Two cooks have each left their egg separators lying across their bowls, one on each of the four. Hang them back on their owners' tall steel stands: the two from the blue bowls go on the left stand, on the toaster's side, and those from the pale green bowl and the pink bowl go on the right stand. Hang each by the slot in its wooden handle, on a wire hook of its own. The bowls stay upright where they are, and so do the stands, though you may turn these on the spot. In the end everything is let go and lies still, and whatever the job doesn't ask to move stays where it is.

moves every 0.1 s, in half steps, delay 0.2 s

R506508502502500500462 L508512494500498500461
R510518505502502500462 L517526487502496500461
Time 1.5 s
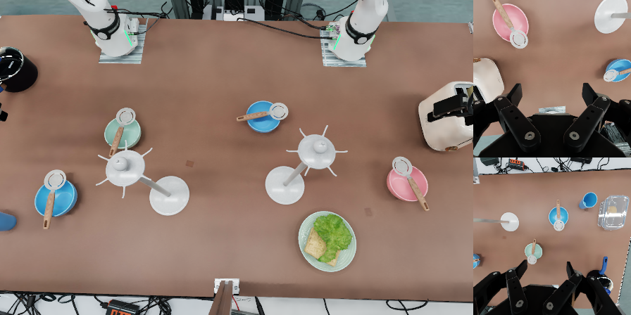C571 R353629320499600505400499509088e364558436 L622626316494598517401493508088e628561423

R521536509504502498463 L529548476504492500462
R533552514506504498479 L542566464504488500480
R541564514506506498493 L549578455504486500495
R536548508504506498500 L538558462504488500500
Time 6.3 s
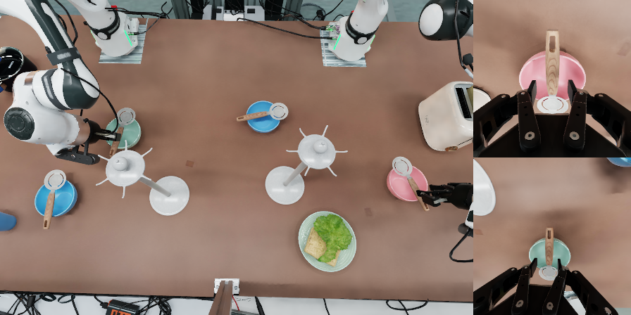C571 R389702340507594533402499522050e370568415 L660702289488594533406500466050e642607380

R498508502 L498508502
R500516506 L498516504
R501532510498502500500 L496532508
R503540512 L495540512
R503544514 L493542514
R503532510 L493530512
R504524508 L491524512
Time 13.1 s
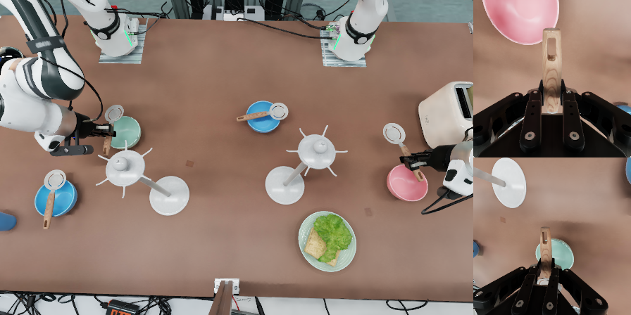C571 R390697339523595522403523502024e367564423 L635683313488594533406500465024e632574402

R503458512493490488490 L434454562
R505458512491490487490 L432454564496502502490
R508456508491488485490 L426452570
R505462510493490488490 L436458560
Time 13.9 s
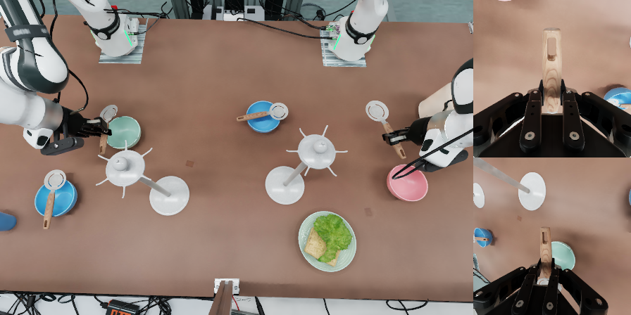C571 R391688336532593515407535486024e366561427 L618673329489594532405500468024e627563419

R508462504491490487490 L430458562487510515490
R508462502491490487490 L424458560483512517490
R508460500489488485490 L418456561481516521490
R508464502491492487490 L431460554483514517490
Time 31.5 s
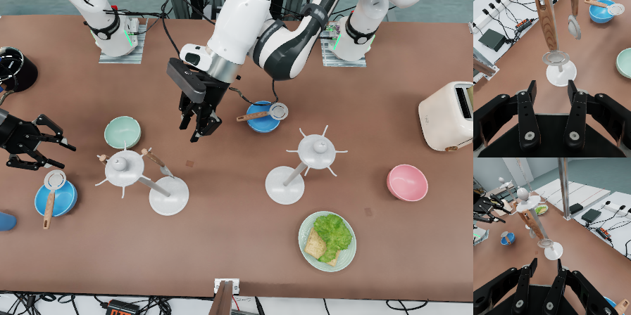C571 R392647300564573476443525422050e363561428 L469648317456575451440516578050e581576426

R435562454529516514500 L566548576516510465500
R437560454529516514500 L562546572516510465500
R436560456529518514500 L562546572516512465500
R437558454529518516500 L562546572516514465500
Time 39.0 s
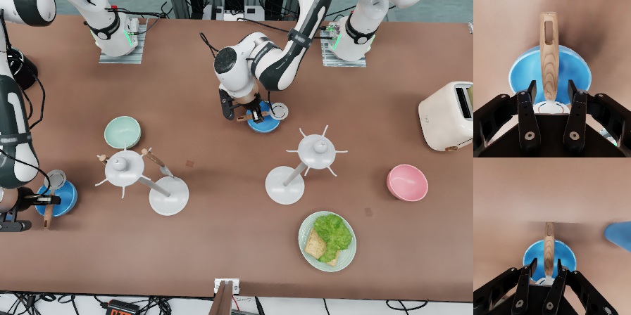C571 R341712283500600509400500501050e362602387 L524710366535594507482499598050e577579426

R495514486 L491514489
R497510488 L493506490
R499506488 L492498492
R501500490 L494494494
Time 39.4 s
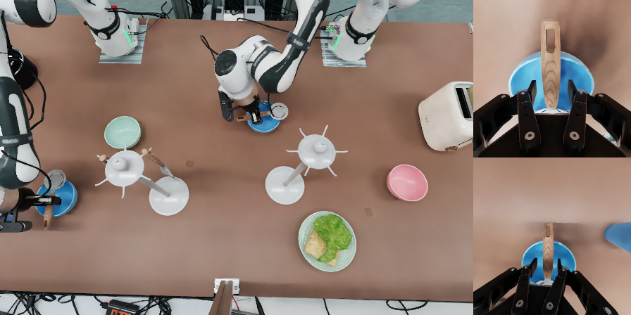C571 R340713282500600509400500501050e362603386 L523713366534594507483499598050e576580425

R500498492 L498494496
R500496498 L502496500
L506498502
R502498504 L506498502
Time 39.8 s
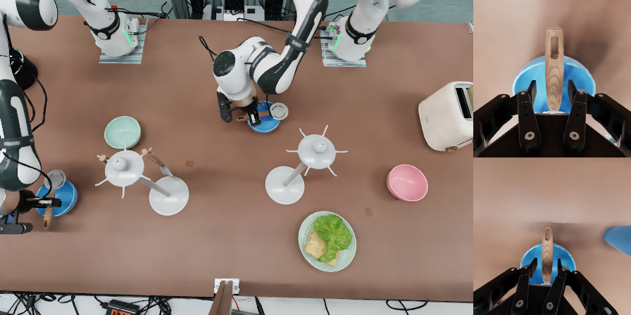C571 R340714280500600508400500501050e362604386 L521713364533594506483500598050e576581424

R502498506 L506498502
R502498506 L506498502
R502498504 L504498500
R502498504
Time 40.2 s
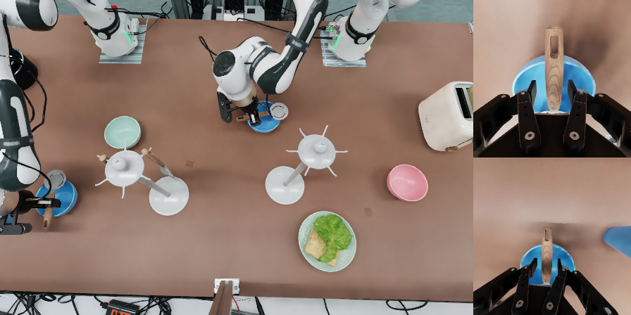C571 R340714280500600508400500501050e362604386 L522713365534594507483499598050e576581424

hold
hold
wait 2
R502498500500500498460 L500500500500500500460
R502498500500500498460 L500500500500498500460
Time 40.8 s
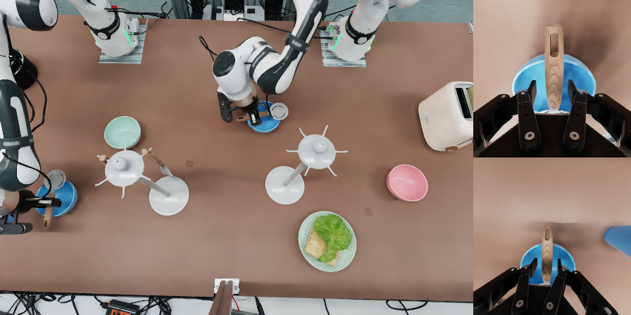C571 R340714281500600508400500500050e362604386 L522713365534594506483500599050e576581424

R502498500500500500460 L500500502500498500460
R502498500500500500467 L500500500500500500468
R502500500500500500476 L500500500500500500476
R502500500500500500476 L500500500500500500476
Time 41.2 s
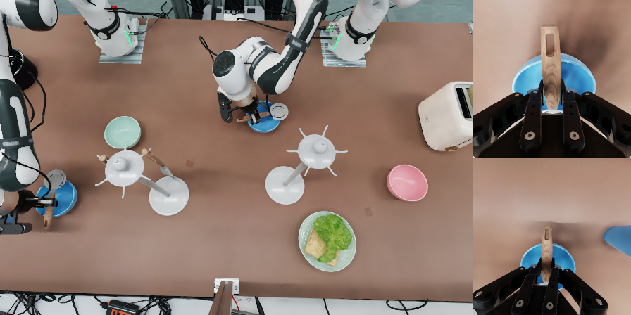C571 R340714281500600509400500500024e362604386 L522713365534594506482500598024e576581424

R502500500500500500476 L500500500500500500476
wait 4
R502484502 L500494500
R506468504 L500490500
R515442515 L502480500
R527422526 L502470500500500504490
R534410536 L504462500
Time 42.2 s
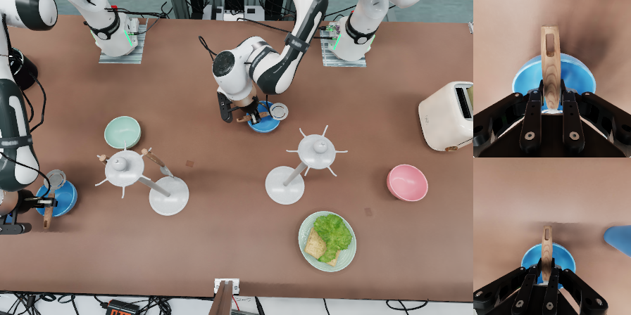C571 R340711281500600508400500500024e362602387 L522713365534594507482500598024e576581424

R556404563500498502490 L512440499499502512490
R575402589502496502490 L520420499499502516490
R580418601502496502490 L530416502501504520490
R578434605500496504490 L538418504501506524490
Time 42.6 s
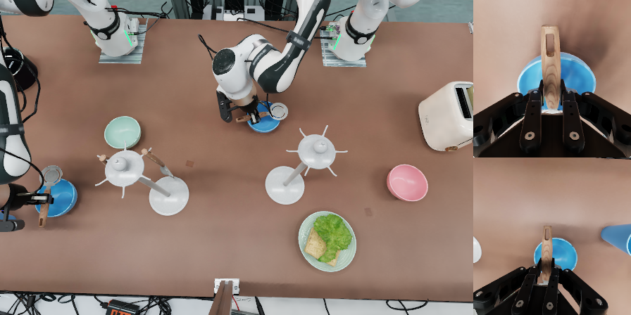C571 R348698283502600507400502498024e364593392 L521708363532595506481500598024e579578425

R568450600500496506490 L542428508502506526490
R543470581498498508490 L535450512503506522490
R540478576498496508490 L535458514503506522490
R540482574496496508490 L533462514503506524490
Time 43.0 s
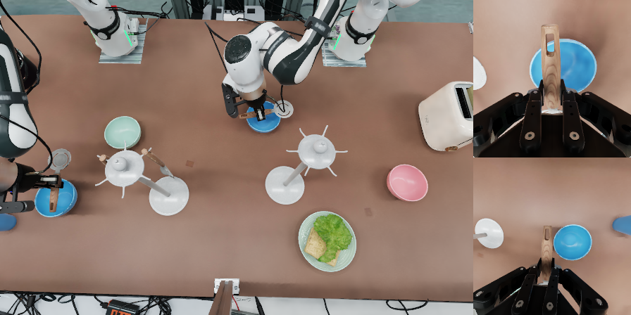C571 R361688295505600508400505495024e369581401 L526697360524597505482500598024e587572427

R547480579496494508490 L533460512502506528490
R542480569494496508490 L529464514502504526490
R548478571494494508490 L533462514504504526490
R554476573492494508490 L537462512504504526490
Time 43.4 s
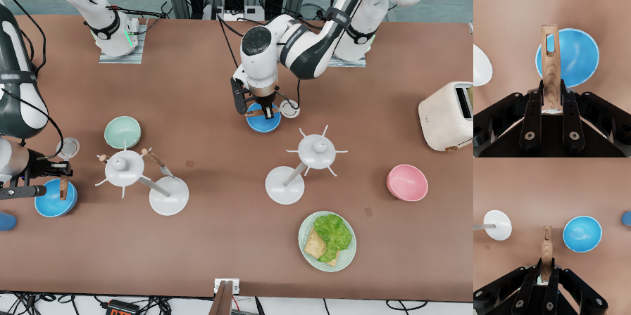C571 R368686303506600508401506492024e370573409 L530692358518598503484500599024e594567429

R560478578492494506490 L540460508502504528490
R548482567492494506490 L533468510502504526490
R550482569490494505490 L538468508502504526490
R552482569490494505490 L540468508502504528490
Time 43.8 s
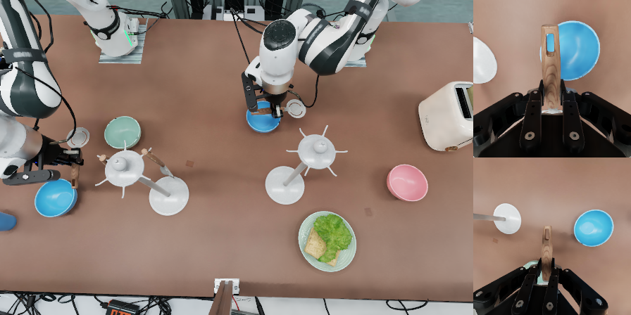C571 R377683311507600506401508489024e371568417 L535687356510599504484498599024e601563431

R560480574488494505490 L544468505500504530490
R550482565490494507490 L540472504500504526490
R554480565488494505490 L544472505500504526490
R558480566488494505490 L544472505500504528490
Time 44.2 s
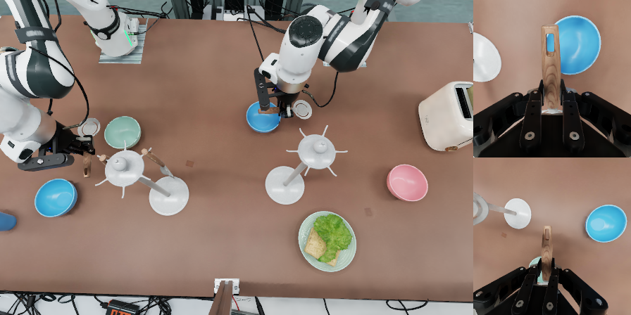C571 R386681319509600504401509486024e372563425 L540683354502600504486496599024e607560434

R564480566486494503490 L544472501498504530490
R553482557488494505490 L538476502498502526490
R559480556486494503490 L540474500498502526490
R563480556484494503490 L540474498498502528490
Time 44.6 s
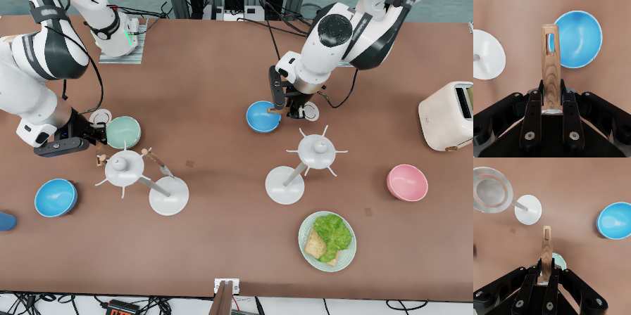C571 R395679325510599501402510483024e371560431 L546681352494600504487495599024e612558436

R571478556482494501490 L542472495498502530490
R559482550484496501490 L538476496496502526490
R563478550484496501490 L538474496496502526490
R567478546482496499490 L536472494496502528490
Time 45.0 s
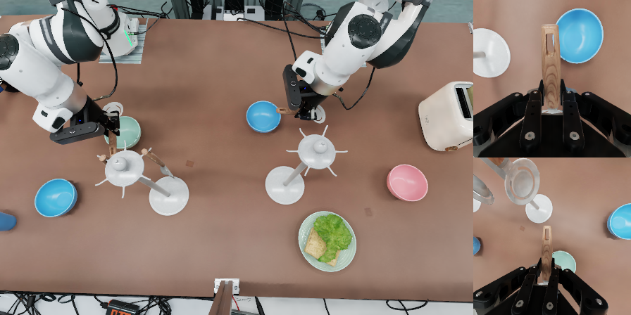C571 R406676332512599496403511478024e371558439 L553677349485599504488494599024e617557438

R579476547482494499490 L539470490496502530490
R568480540484496499490 L535474492494502526490
R572478540482496497490 L537474490494502526490
R574476536480496497490 L533472488494502526490
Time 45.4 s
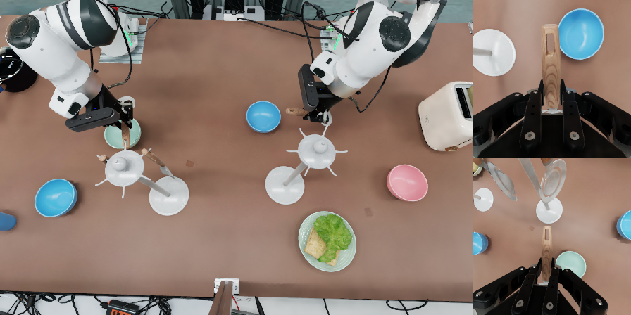C571 R417674337514599491404511475024e371556444 L558674346477597504490493599024e621556440

R582474537480496495490 L535470484494502530490
R570478534482496495490 L531474490496502526490
R574476530482496495490 L531474488496502526490
R579476527480496493490 L529472488496502526490
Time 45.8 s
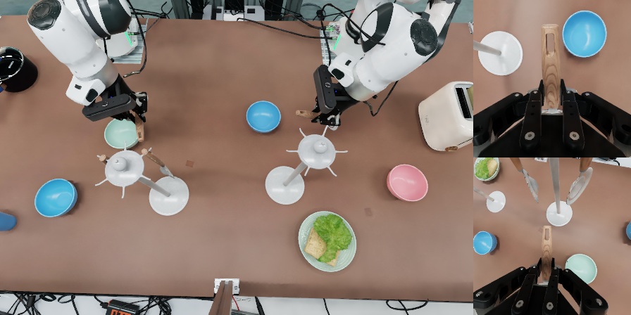C571 R426672340517597485405512472024e371556448 L563672342470595503491494599024e623556440

R589474525478496493490 L529468482496502528490
R575478524480498495490 L525468485496502526490
R577476525480496493490 L523464479496502526490
R579474519478496493490 L522462473496502526490
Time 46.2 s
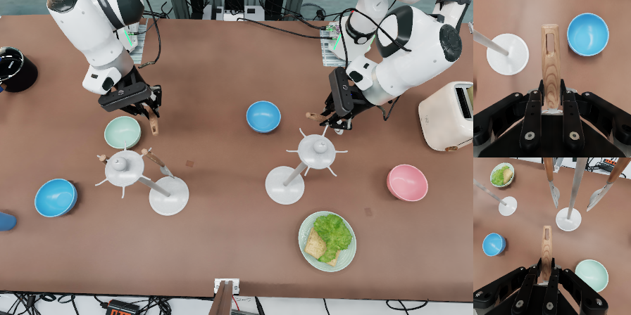C571 R438669342521595479406513468024e372555450 L568670338462593502492495600024e625556440

R585472515476494493490 L522460467496502528490
R573478514478496495490 L518466471497502524490
R578480511478496497490 L518470465497502524490
R582482505476496495490 L518474459496502526490
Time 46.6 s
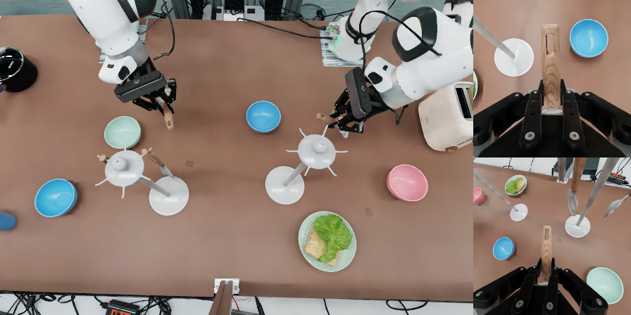C571 R452665344526592471408515465024e374555451 L573665334453589502493495600024e626556440

R594482502474494494490 L519476451494502526490
R582488501478494495490 L517484453495500522490
R588490497478494493490 L517484449495500522490
R595486488477494491490 L513484445495500522490
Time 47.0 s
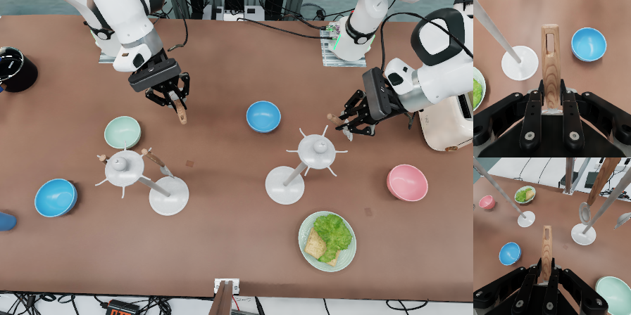C571 R462662345529588462409514462024e375556450 L576661330445584501495495600024e627556438

R605482482473492490490 L516480441495502524490
R593486485479494491490 L515484445495500520490
R595486484479494489490 L515484443495500522490
R601484480477492489490 L512482439495500522490
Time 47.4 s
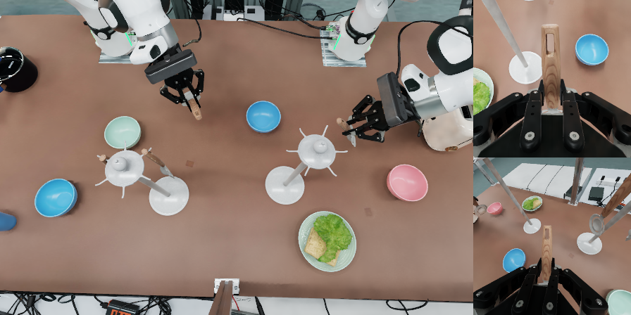C571 R472659344532583454410512459024e378556447 L579659325440580501495495600024e625557435

R611480479475492486490 L512480435493500524490
R597486484479492487490 L512484441493500520490
R601486484479490487490 L512482439493500522490
R609486486477490487490 L508480436493500522490
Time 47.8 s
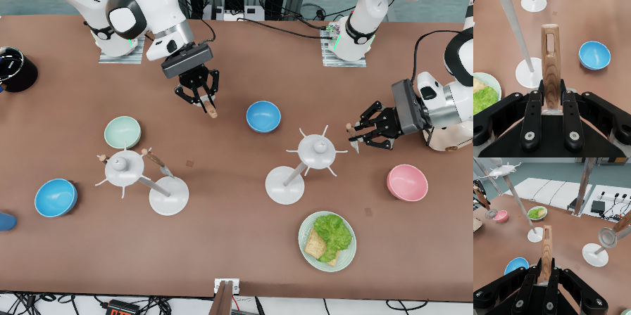C571 R483656341535576445410510457024e381558441 L581656319433574501496495600024e624559429

R619484487475488486490 L508476430491500523490
R605488492479490487490 L508482436491500519490
R607490488479490489490 L502482436491500521490
R607490484475490488490 L494480436491500521490
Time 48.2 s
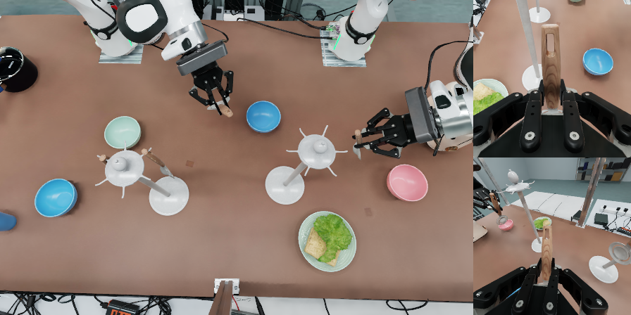C571 R494653337540567437412510454024e386561435 L582653313427569501497496600024e622561423

R615486483473490488490 L490476433491498523490
R601492488477492489490 L490480439491498519490
R603492486477490489490 L483482445491498519490
R605494482475490488490 L475484448491500519490
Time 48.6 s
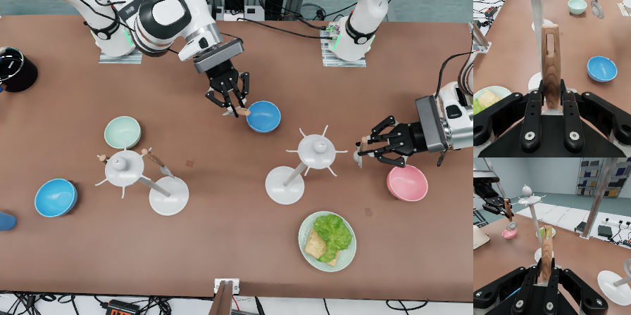C571 R507650333544555429413507452024e392565430 L582650306421562500497496600024e620564417

R612490477471490486490 L469482450489500521490
R597496486477490489490 L475484454489498519490
R593500483479490489490 L476488461491498515490
R585502483481490489490 L480490469491498514490
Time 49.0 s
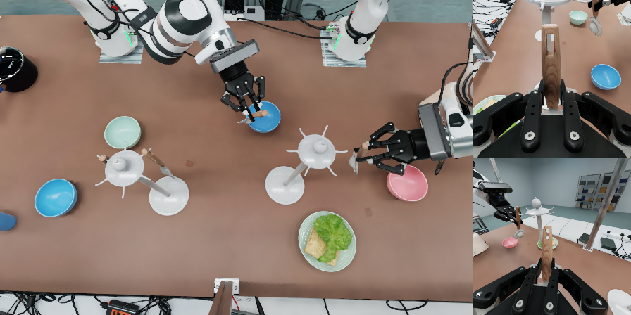C571 R518647327547542422413504450024e399570426 L578648301417556500498497600024e619567413

R579500483481490489490 L480488473491498514490
R573500486483490489490 L482488473491498514490
R567502492486490491490 L485490475491498512490
R560504498488490493490 L489490475491496510490
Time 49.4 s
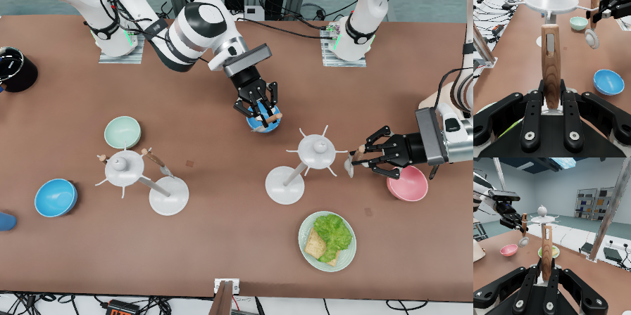C571 R525647323548534419414502450024e403574423 L575648300416554500499498600024e618568411

R552504501492490494490 L493492478491496510490
R548504505494490494490 L493492478491496510490
R544504505494490496490 L495492478492496508490
R542506504496490496490 L495494480492496508490
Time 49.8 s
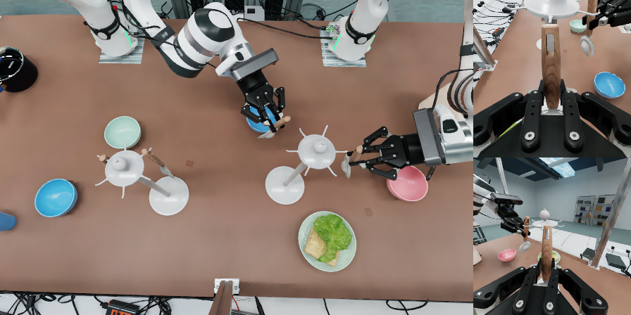C571 R530646319549528417414501450024e407578420 L573648299415552500499498600024e618568411

R542506504496490496490 L495494478492496508490
R540508508496490496490 L495494478492496508490
R537508512496490496490 L497494478492496508490
R533508518498490496490 L497494478492496508490
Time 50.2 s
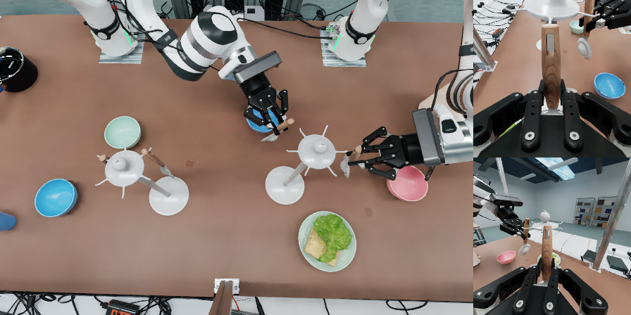C571 R532646317549526417414501450024e408580419 L572647299415552500499498600024e618568410

R531508520498490496490 L499494478492496508490
R529508522500490498490 L501496480492496506490
R529508522500490498490 L503500486494498502490
R525508520500490498490 L502500492
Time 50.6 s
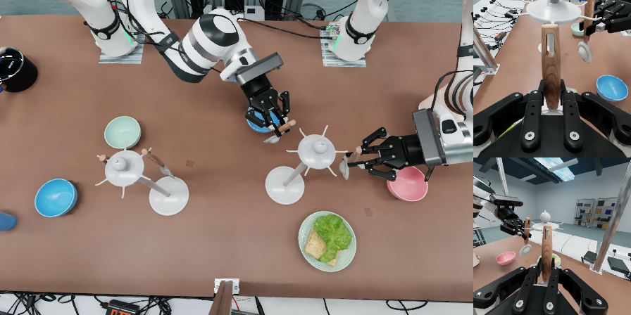C571 R533646316550525417414501449024e409581418 L572647298413550498498500600024e618569410

R517506513500492498490 L502500494
R508506506
hold
hold
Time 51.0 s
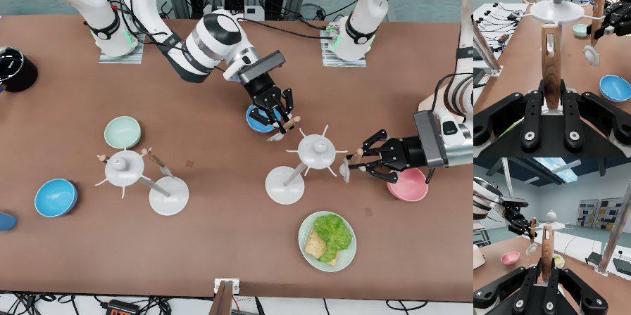C571 R536647319553524419416502446024e409582418 L572647297413549497498502600024e618569409

hold
R496498498
R496498498 L498500502
R494500498 L498500504
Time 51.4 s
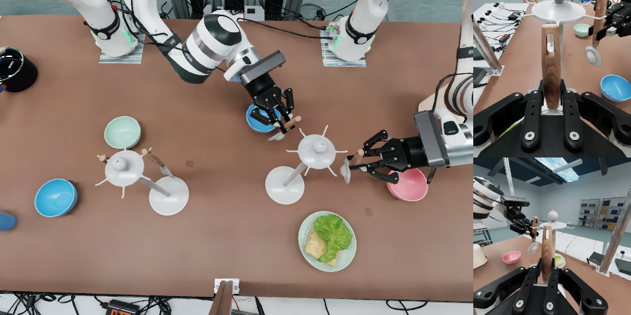C571 R537647319554524419416502445024e410582418 L572647296413549497498502600024e618569409

R494500498 L498500504
R496500498 L498500502
L498500502
hold
hold
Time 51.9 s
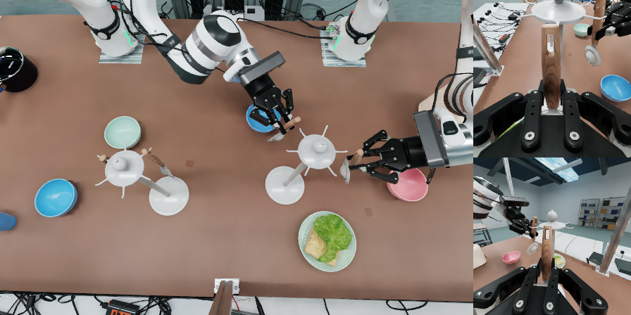C571 R536647319553524419416502445024e409582418 L572647296413550497498502600024e618569410

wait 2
R500498498 L498498504
R502498494 L494496506
R504500492 L492496508500502500490
R505500490 L490496507
R505502488 L490494507
R507504486 L490494507
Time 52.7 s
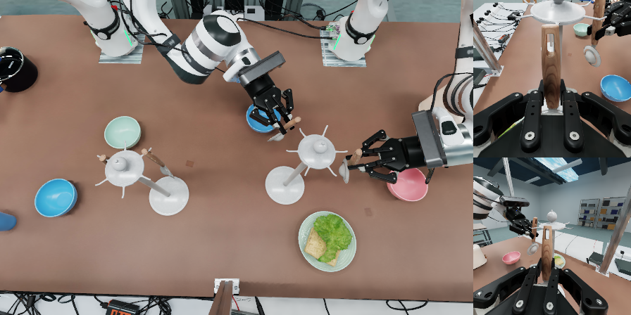C571 R536646318554524419416502445024e409582418 L571647297413550497498502600024e617569410

R507506486500502500490 L490494507
R507508486 L492492508
R507508488 L492492508
R507506488 L492492508
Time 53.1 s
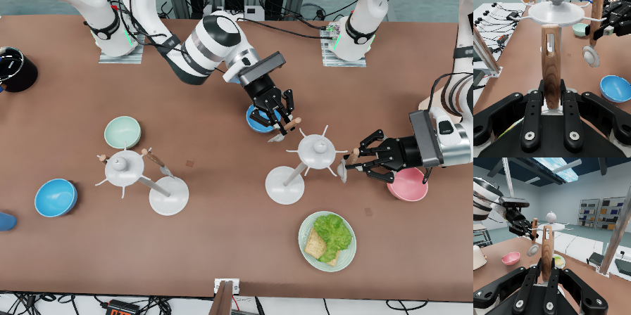C571 R536646317553524419416503446024e409582417 L570647297413550498499502600024e617569410

R507506488 L494492508
R507504490 L494490508
R507506490 L494490508
R504506492 L494490508
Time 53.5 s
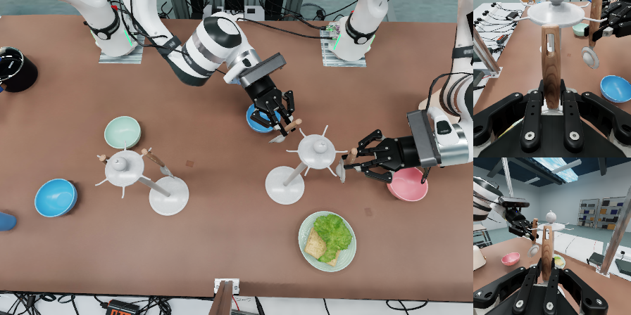C571 R537646317553524419416503446024e410583417 L569647297414550498499503600024e617569410

R504506492 L494490508
R504506494 L496490508
R504506494 L496490508
R504506494 L496490508
R502504496 L498490508
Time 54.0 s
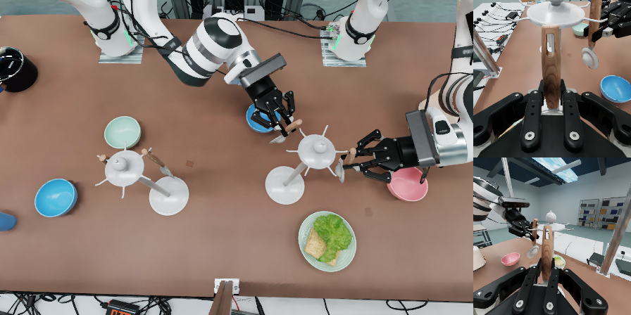C571 R537646317553524419416503446024e410583417 L568647297414550498499503600024e616569410

R502504498 L500492508
L502496508
L504500506
L504502504
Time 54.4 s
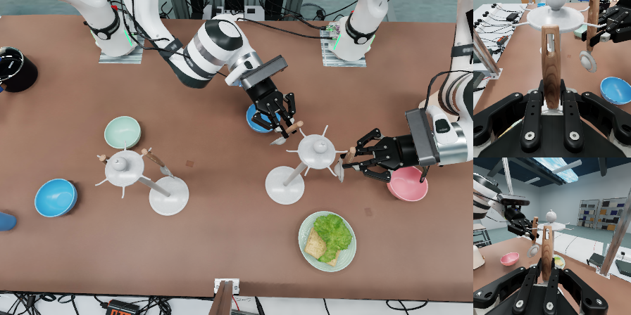C571 R537647316553524419416502446024e411584416 L568646297413550498499503600024e617568411

hold
hold
hold
hold
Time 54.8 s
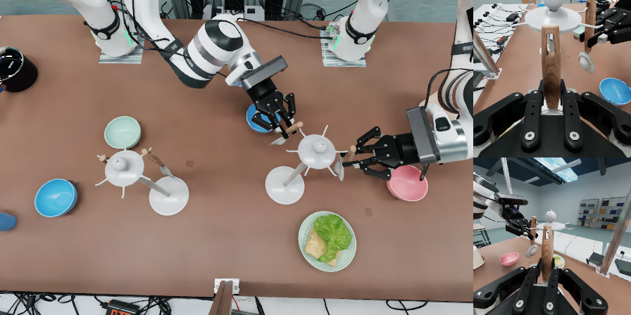C571 R537647316553524419416503446024e411585416 L568646298413550498498502600024e617568411

R500498500 L498500498
R500498496 L496500498498502500490
R502498492 L490500497
R505500490 L488500497
R507502486 L484500497
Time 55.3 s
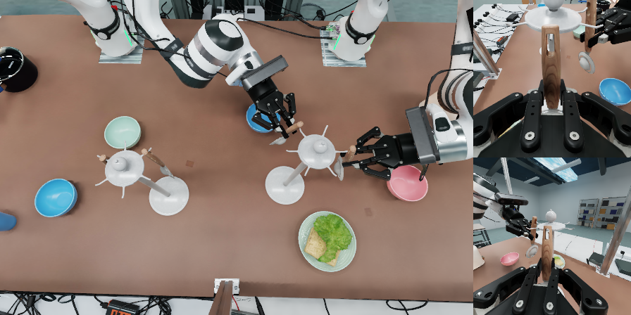C571 R537647316553524419416503446024e411585416 L568646298413549498498502600024e617568411

R509504483 L482500497
R509508481 L482502497
R509510479 L480502497
R509512479 L480504497
